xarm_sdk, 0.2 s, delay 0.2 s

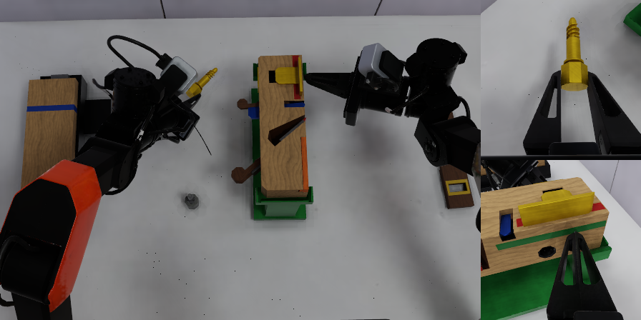R 451 -59 145, 29 94 -15, 95 -30 0, 0. L 469 136 58, 64 -46 -61, -65 -75 -11, 22. Camera 75 57 913, 30 0 -95, -2 -100 0
right.set_servo_cartesian([450.7, -58.6, 144.8, 179.3, -81.1, 73.4])
right.set_gripper_position(0)
left.set_servo_cartesian([469.2, 135.7, 57.9, -169.7, -51.6, -48.9])
left.set_gripper_position(197)

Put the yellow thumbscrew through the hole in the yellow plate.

right.set_servo_cartesian([450.6, -58.4, 145.1, 178.9, -81.2, 73.8])
left.set_servo_cartesian([471.5, 137.6, 77.1, -168.4, -50.3, -65.8])
left.set_gripper_position(0)
